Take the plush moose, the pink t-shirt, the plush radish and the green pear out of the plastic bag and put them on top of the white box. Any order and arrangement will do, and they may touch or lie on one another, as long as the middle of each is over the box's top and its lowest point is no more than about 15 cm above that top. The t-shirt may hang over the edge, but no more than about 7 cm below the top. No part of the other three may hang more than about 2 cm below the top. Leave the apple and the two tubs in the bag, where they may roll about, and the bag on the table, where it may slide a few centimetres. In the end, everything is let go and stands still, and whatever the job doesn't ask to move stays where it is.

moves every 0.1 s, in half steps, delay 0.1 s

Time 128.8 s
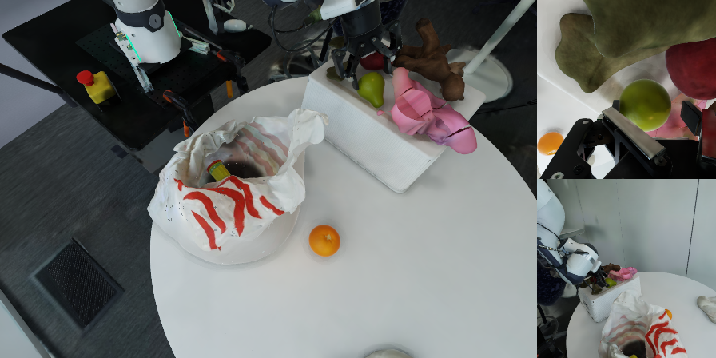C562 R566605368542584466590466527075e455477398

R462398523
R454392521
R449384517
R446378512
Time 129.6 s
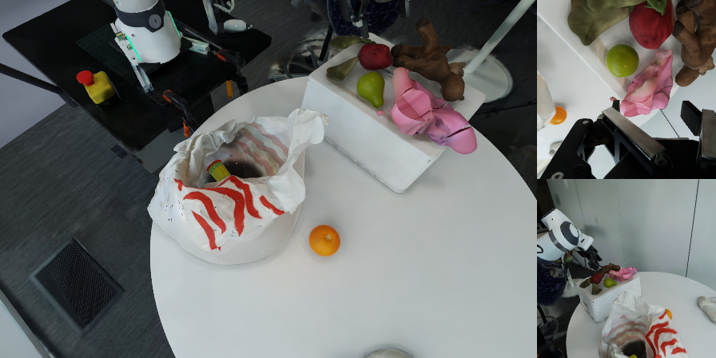C562 R561574370542584467590466527075e439465419

R479496503
R488504502
R491506503
R494504501
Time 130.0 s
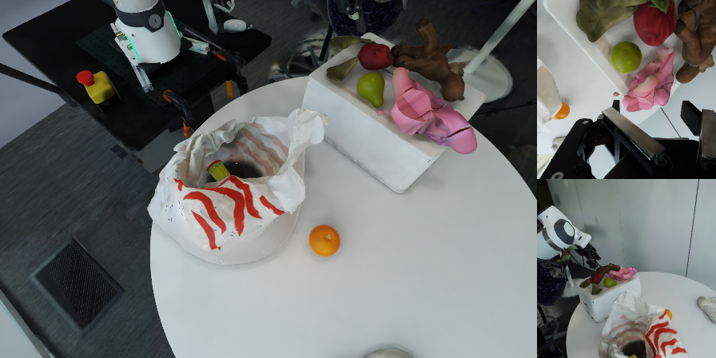C562 R558573371542584466590466527075e437464423

R496502501
hold
hold
hold
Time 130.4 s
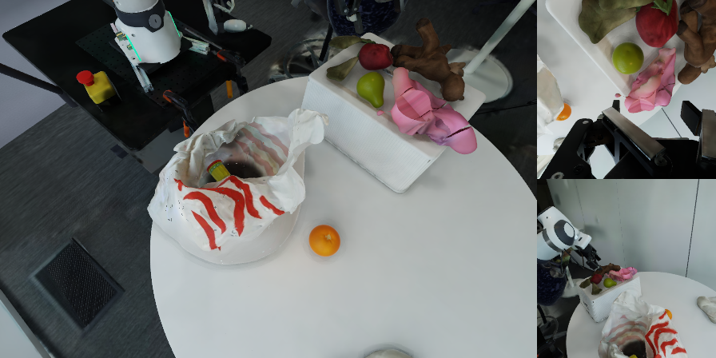C562 R557573371542584466590466527075e436464423

hold
hold
hold
hold
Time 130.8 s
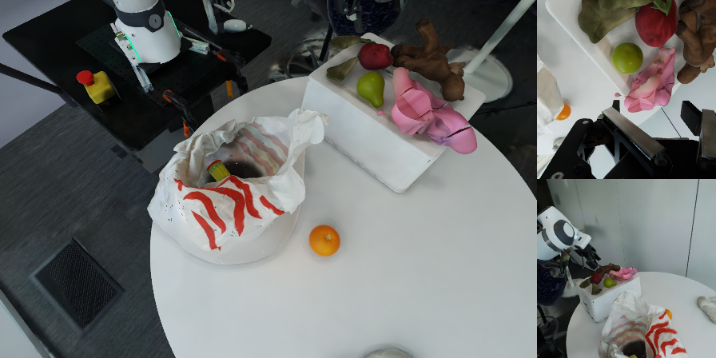C562 R557573371542584466590466527075e436464423

hold
hold
hold
hold
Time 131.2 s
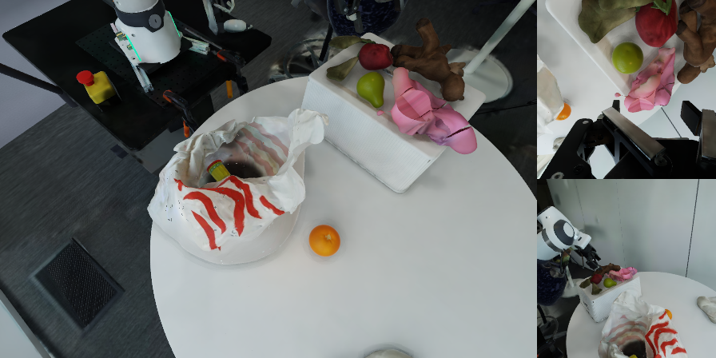C562 R557573371542584466590466527075e436464423

hold
hold
hold
hold
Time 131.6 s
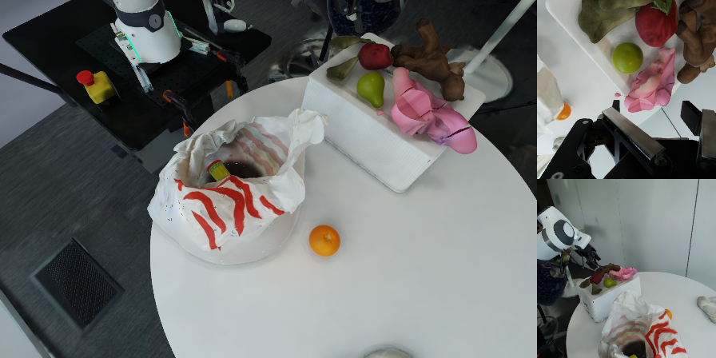C562 R557573371542584466590466527075e436464423

hold
hold
hold
hold
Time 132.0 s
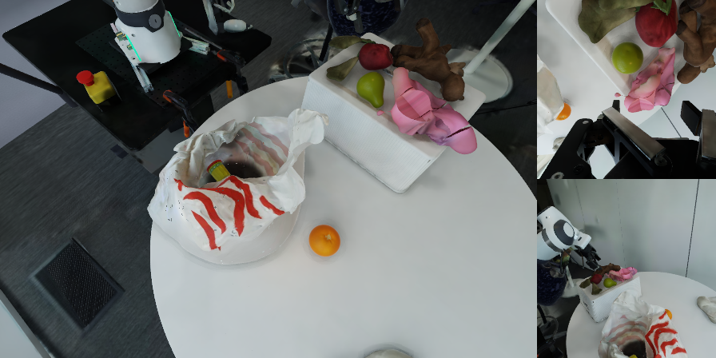C562 R557573371542584466590466527075e436464423

done
